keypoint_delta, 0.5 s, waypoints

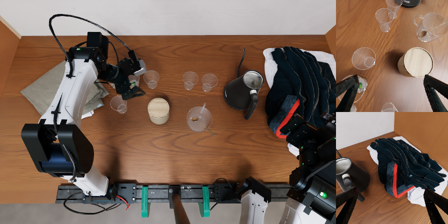R 419 516 139, 50 50 71, 81 0 -58, 95. L -104 605 328, 64 76 14, 30 -7 -95, 94. Camera 786, 0 94 33, 100 0 0

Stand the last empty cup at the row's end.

R500500500497501503504500498 L403520461457536490466518503
